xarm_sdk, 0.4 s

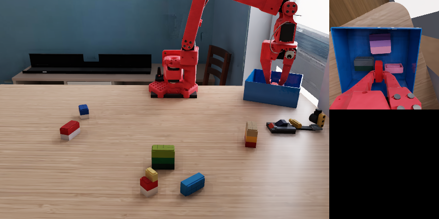R 30 218 36, 0 1 -100, 41 91 1, 10. Camera 652 -14 245, -92 -1 -40, -1 100 0
arm.set_servo_cartesian([29.7, 217.9, 35.7, 179.7, -0.2, 155.9])
arm.set_gripper_position(77)

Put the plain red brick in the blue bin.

arm.set_servo_cartesian([30.6, 218.8, 37.2, 179.7, -0.2, 155.9])
arm.set_gripper_position(251)
